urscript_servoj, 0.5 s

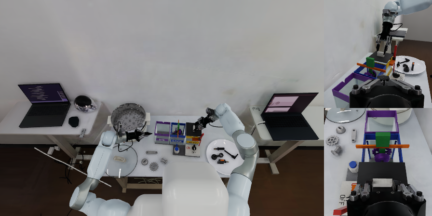R joints 29 60 -89 37 59 1 -71, 658 -207 212, 5 57 -82, 100 -9 -1, 44. L joints 36 -44 -11 -86 -31 19 64, 548 128 304, 31 -89 -34, -94 -33 0, 0. Camera -68 36 1339, 64 1 -77, 1 -100 -1
servoj([0.5047, 1.0464, -1.5522, 0.6443, 1.0258, 0.0262, -1.2407]) # right
rq_move(130) # right
servoj([0.6258, -0.7676, -0.1958, -1.5054, -0.5364, 0.3241, 1.1252]) # left
rq_move(255) # left

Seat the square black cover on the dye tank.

servoj([0.6622, 1.1374, -1.5204, 0.7655, 1.0565, -0.2012, -1.2201]) # right
rq_move(255) # right
